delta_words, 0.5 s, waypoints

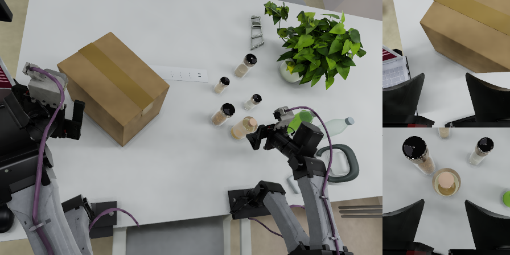R 475 713 281, -27 61 74, 94 3 33, 86. L -167 596 239, 12 55 83, 99 3 -17, 87. Camera 852, 27 90 35, 96 -28 0

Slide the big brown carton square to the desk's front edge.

R left 30 up 50 away 20 tipaway 4 ccw 6 tipleft 2 open 1 L right 14 down 28 near 4 tipaway 2 cw 12 tipleft 1
